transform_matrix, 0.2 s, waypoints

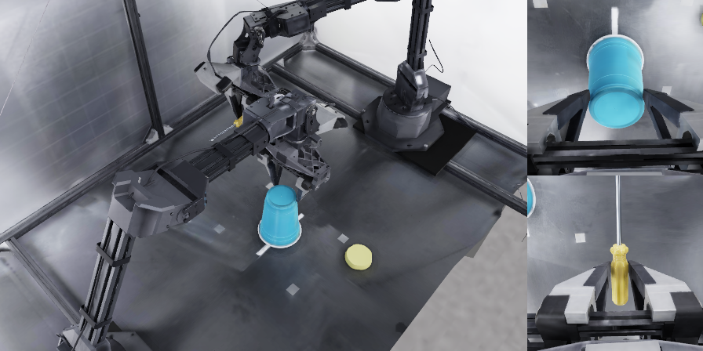R 193 -77 180, -1 17 -99, 100 -3 -1, 18. L 5 -17 144, -1 11 -99, -100 -1 0, 55. Camera -390 471 912, 45 -47 -76, -72 -69 0
right matrix: 0.032 0.999 -0.007 0.193 0.985 -0.031 0.171 -0.077 0.171 -0.012 -0.985 0.180; gripper: 0.018
left matrix: 0.014 -1.000 -0.006 0.005 -0.994 -0.014 0.107 -0.017 -0.107 0.004 -0.994 0.144; gripper: 0.055

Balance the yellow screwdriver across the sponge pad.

right matrix: 0.031 1.000 -0.005 0.193 0.985 -0.030 0.172 -0.078 0.172 -0.011 -0.985 0.180; gripper: 0.005
left matrix: 0.014 -1.000 -0.006 0.005 -0.994 -0.014 0.108 -0.017 -0.109 0.004 -0.994 0.138; gripper: 0.045
